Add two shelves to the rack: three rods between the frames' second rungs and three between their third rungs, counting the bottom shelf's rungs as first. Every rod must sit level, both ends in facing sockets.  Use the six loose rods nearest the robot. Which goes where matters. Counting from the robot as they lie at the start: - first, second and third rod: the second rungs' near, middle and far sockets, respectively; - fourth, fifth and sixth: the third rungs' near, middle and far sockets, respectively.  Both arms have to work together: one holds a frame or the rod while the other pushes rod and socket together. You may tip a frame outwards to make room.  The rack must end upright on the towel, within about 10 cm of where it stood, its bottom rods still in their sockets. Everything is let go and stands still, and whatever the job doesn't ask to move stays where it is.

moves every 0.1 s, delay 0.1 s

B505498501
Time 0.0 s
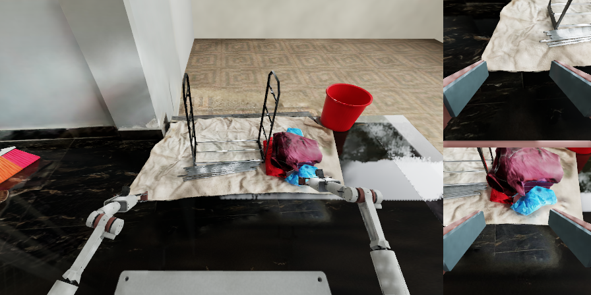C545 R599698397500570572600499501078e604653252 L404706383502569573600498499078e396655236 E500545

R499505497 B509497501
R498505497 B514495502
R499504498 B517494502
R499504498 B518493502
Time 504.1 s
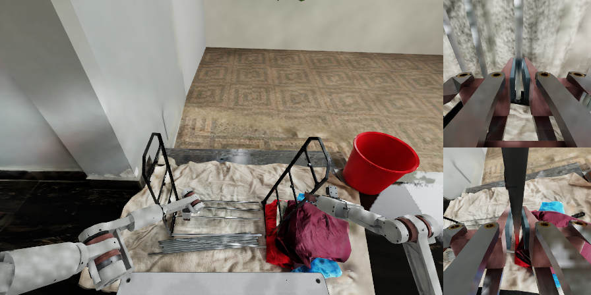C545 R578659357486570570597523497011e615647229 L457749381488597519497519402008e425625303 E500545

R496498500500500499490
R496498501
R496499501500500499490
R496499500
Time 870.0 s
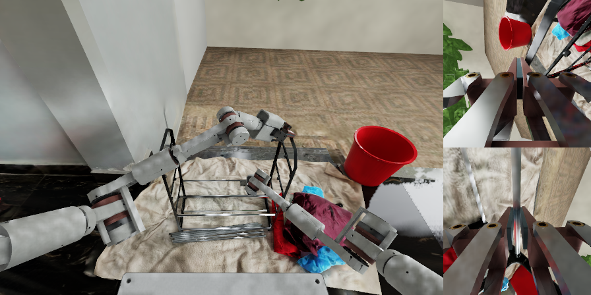C545 R542720407517573567498433574011e583634290 L565622386573555540451583474000e434608312 E500545

R500500500500501501509 L499504499
L498504499
L499504500
L499504500
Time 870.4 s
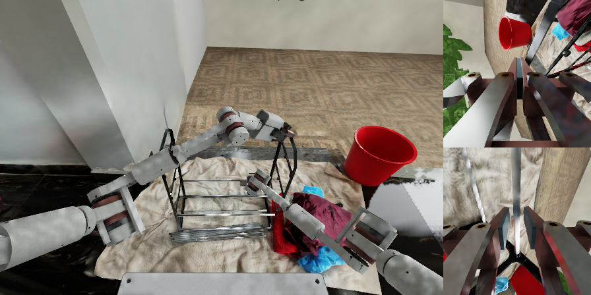C545 R542720407517573567498433574020e584635290 L565622386573555540451584474000e434608312 E500545

L499503499
L499503500
L499504500
L499504499
L499503499
L499504500
L499504500
L499503500
L499503499
L499504499
L499504500
L499504500
L499503500
L499503499
L499504499
R499496496 L500502500
R498491492 L500501500
R498490491 L500501500
R498490491 L500500501
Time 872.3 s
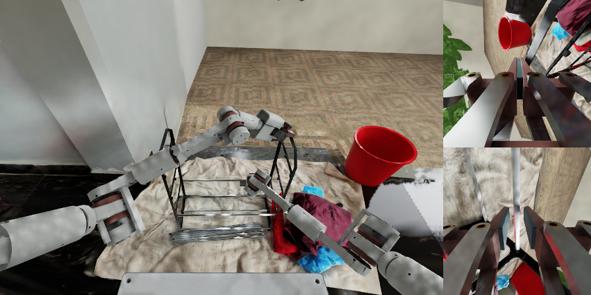C545 R541717404517573566499433574020e586636289 L565622386573556540451583474000e435608312 E500545

R498490490 L501499501
R499495494
R499495495 L500500500
R498491492 L500498500
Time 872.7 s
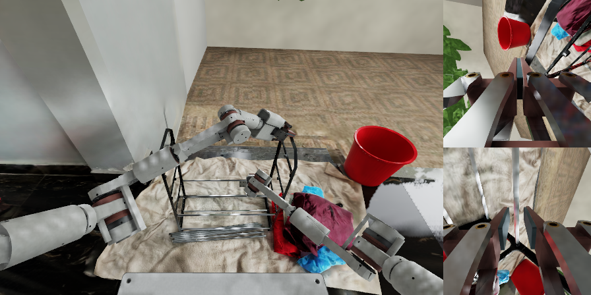C545 R541714401517573566499433574020e588637287 L565622386572556540451583473000e435607312 E500545

R497490491 L501497500
R498491491 L501497501
R497491491 L501497501
R498494495 L501498501
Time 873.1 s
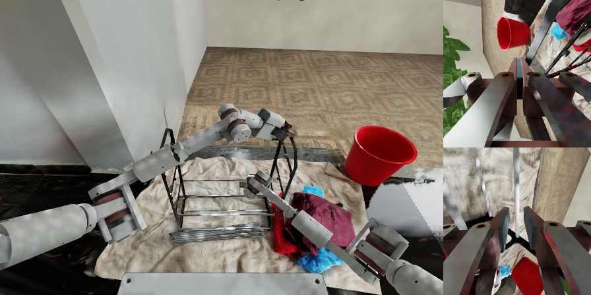C545 R539709397517573566499433574020e590639285 L565622386572557540450582473000e435607312 E500545

R499498498 L500494500
L499491499
L499490500
L499491500
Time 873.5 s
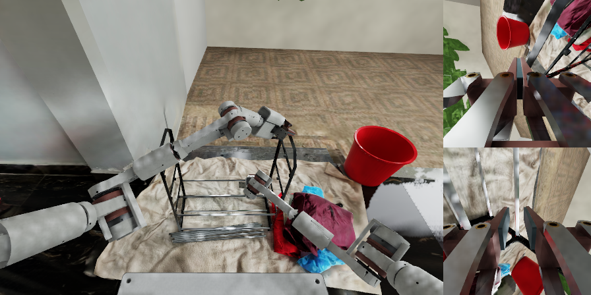C545 R539709397517573566499433574020e590639284 L564620386571558540449582473000e435605313 E500545

L500491500
L500494500
L498496499
L496497498
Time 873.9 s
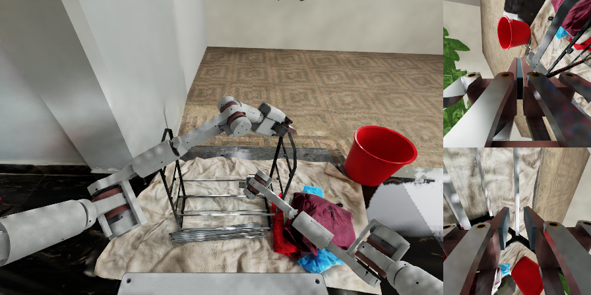C545 R539709397517573566499433574020e590639284 L564617386572557540449582474000e435604314 E500545

L496497499
L496497499
L496498499
L496498499
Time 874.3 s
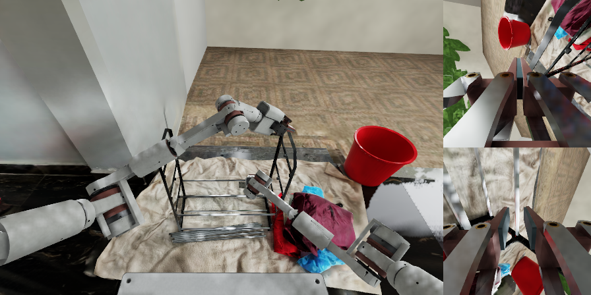C545 R539709397517573566499433574020e590639284 L563616385572557540449582474000e434605314 E500545

L497498499
L497498499
L497498499
L497497499
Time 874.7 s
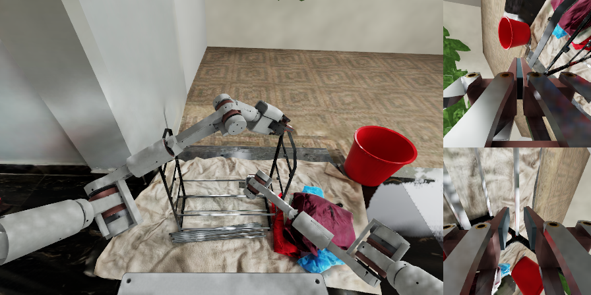C545 R539709397517573566499433574020e590639284 L561615385572557540449582474000e433605314 E500545

L497498499
L497498499
L497498499
L497498499
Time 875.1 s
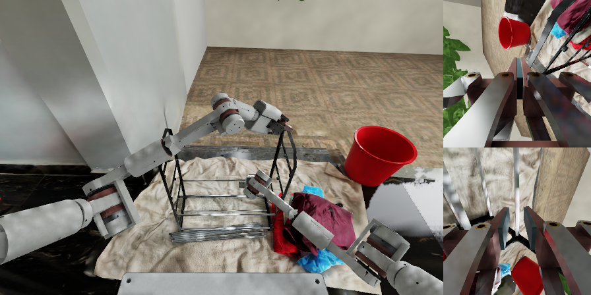C545 R539709397517573566499433574020e590639284 L560614385572557540449582474000e432605314 E500545

L497498500
L498498500
hold
hold
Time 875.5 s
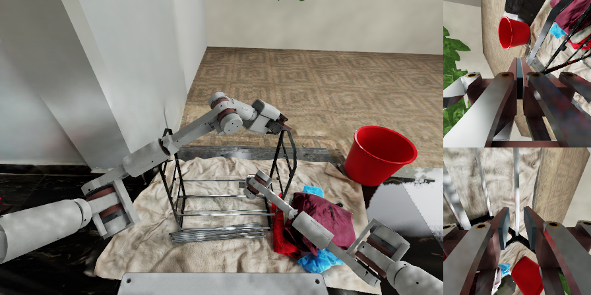C545 R539709397517573566499433574020e590639284 L559614384572557540449582474000e431605314 E500545

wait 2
B497496500
B493494500
B490491500
B487489500
B486489500
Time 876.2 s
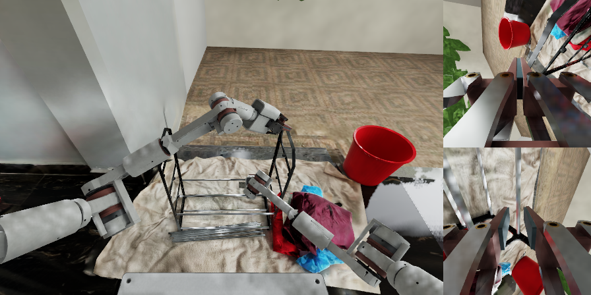C545 R537707400517573566499433574020e588637288 L557612388572557539449582474000e429603319 E500545

B486489500
B486489500
B486489500
B489492500
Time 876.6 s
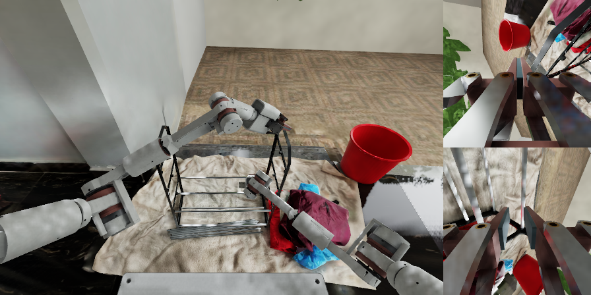C546 R539716395518573566500433574020e587646282 L558621382572557539449582474000e429612315 E500545

B493494500
B496497500
hold
hold
